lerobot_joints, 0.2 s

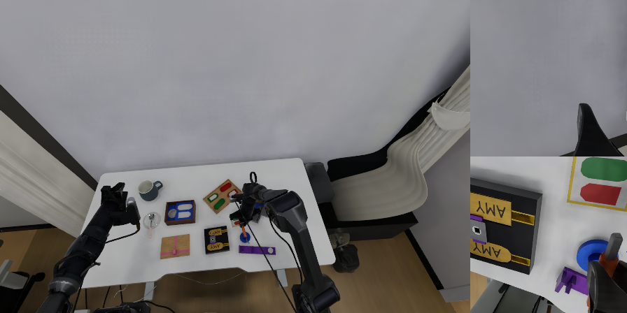R joints 20 136 -81 21 51 -8, 324 -112 77, -26 20 -95, 21 -94 -26, 12. L joints 2 59 -35 52 -4 43, 347 292 425, 95 -6 -32, -31 7 -95, 32. Camera -44 -66 1058, 61 -4 -79, -9 -100 -2
{"right_j1.pos": 20.0, "right_j2.pos": 135.6, "right_j3.pos": -80.8, "right_j4.pos": 20.6, "right_j5.pos": 50.7, "right_j6.pos": -7.6, "right_grip.pos": 12, "left_j1.pos": 1.8, "left_j2.pos": 59.3, "left_j3.pos": -35.1, "left_j4.pos": 52.3, "left_j5.pos": -4.2, "left_j6.pos": 42.8, "left_grip.pos": 32}

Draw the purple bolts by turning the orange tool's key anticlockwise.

{"right_j1.pos": 19.6, "right_j2.pos": 132.6, "right_j3.pos": -84.6, "right_j4.pos": 34.3, "right_j5.pos": 54.0, "right_j6.pos": 4.8, "right_grip.pos": 0, "left_j1.pos": 1.6, "left_j2.pos": 70.0, "left_j3.pos": -35.3, "left_j4.pos": 52.4, "left_j5.pos": -19.5, "left_j6.pos": 59.2, "left_grip.pos": 32}
